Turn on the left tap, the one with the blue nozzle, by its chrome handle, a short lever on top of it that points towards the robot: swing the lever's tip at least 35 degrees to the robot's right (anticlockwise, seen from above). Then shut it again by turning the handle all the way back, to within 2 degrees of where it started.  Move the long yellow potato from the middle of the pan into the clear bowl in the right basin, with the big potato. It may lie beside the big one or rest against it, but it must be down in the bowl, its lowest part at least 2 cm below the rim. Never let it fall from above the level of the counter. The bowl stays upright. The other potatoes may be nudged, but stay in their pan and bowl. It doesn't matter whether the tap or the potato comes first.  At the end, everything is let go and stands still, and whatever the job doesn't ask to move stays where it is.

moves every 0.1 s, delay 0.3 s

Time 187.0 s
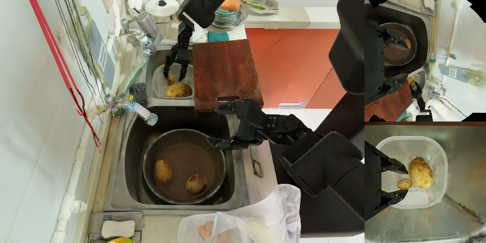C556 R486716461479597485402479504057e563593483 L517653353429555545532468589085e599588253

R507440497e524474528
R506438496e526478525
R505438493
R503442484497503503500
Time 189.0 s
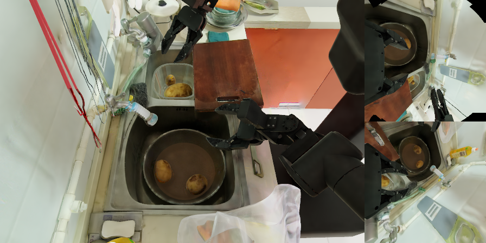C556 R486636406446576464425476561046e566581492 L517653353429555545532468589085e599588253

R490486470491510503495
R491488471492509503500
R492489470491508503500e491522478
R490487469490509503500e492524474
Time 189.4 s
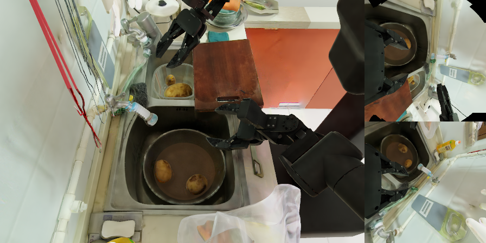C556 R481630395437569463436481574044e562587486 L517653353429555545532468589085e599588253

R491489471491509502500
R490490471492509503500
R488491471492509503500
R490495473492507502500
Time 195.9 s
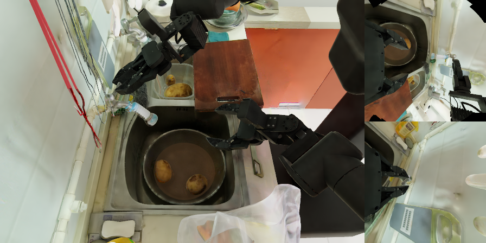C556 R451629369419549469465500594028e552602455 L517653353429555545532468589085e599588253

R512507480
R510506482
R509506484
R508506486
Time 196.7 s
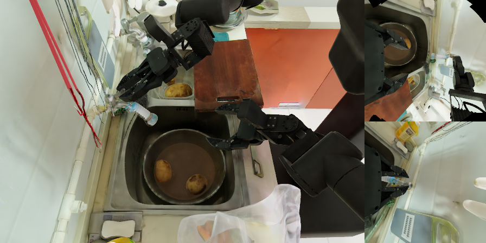C556 R455629362418549470465500594028e552604451 L517653353429555545532468589085e599588253

R508505486
R508505488e497496498
R508505491e497496500
R507505493
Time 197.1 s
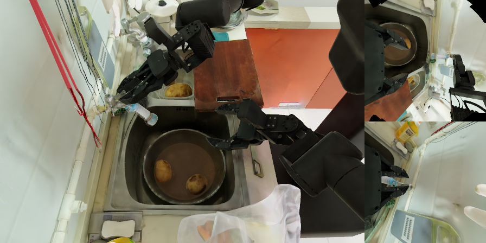C556 R455629360418549470465500594028e551604450 L517653353429555545532468589085e599588253

R507505493
R507505493
R507505493
R506504493
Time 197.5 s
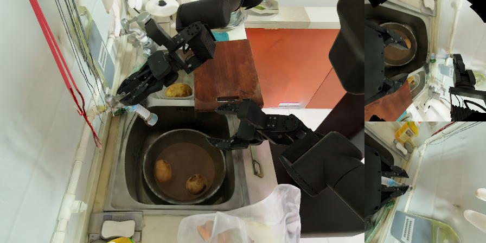C556 R456629359418549470465500594028e551603450 L517653353429555545532468589085e599588253

R506504493
R506504493
R506504494
R507504495
R510501498500498499509
R513498501500499499509
R518493507500499499511
R520489513500500500507
R520486521500501500508
R520488521500500500505
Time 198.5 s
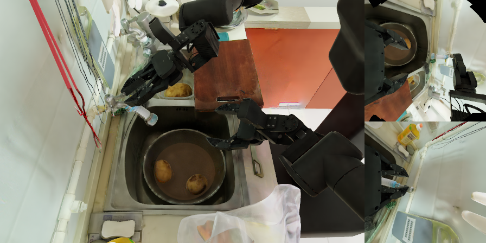C556 R460628359419550468463500593036e551603452 L517653353429555545532468589085e599588253

R512491517
R510494515501501500505
R510494514
R509494514
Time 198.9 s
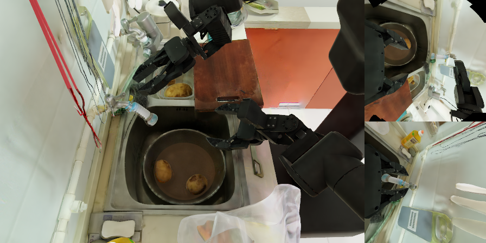C556 R467623365419550468463501593044e554603459 L517653353429555545532468589085e599588253

R507495512
R506497510
R503498507
R503499507
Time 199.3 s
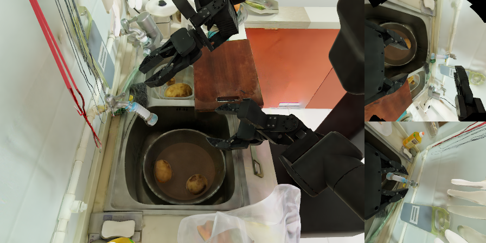C556 R471620370419550468463500593048e555602463 L517653353429555545532468589085e599588253

R503499507
R503499507
R503500506
R503500506
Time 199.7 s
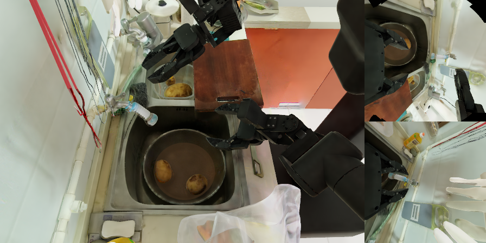C556 R473618372419550468463500593048e556602466 L517653353429555545532468589085e599588253

R502500506
R501500505
R500501503
R500501502
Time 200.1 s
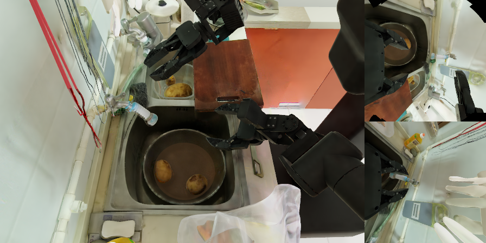C556 R475618373419550468463500593048e557602467 L517653353429555545532468589085e599588253

R500502502
R500502502
R500501502
hold
hold
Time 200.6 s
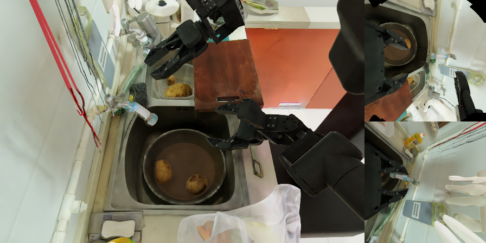C556 R475618374419550468464500593048e557602468 L517653353429555545532468589085e599588253

hold
hold
hold
hold
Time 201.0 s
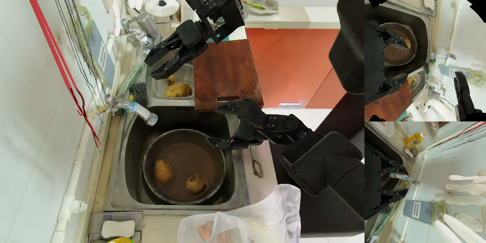C556 R475618374419550469464500593048e557602468 L517653353429555545532468589085e599588253

hold
hold
hold
hold
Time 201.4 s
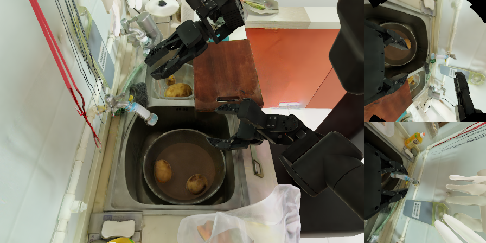C556 R475618374419550469464500593048e557602468 L517653353429555545532468589085e599588253

hold
hold
hold
hold
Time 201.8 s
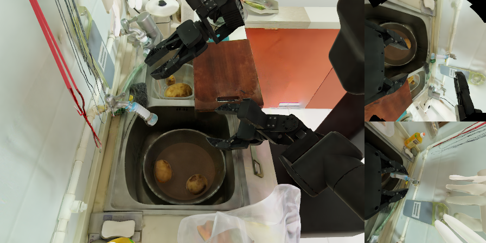C556 R475618374419550469464500593048e557602468 L517653353429555545532468589085e599588253

done
